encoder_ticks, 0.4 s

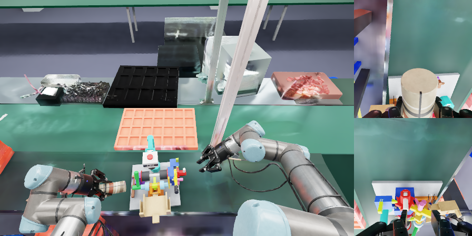R joints 79 -91 120 -94 -51 239, 388 -78 163, -20 68 -70, -97 -22 6, 41. L joints 95 -125 149 -128 -118 -279, 265 332 146, 25 -46 -85, 96 22 17, 48. Camera -59 10 974, 68 4 -73, 5 -100 0
2942,1008,3419,979,1466,4763,41,3124,624,3742,597,700,-1128,48

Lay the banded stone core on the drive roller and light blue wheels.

2942,1008,3419,979,1466,4763,40,3028,589,3760,571,716,-1197,8
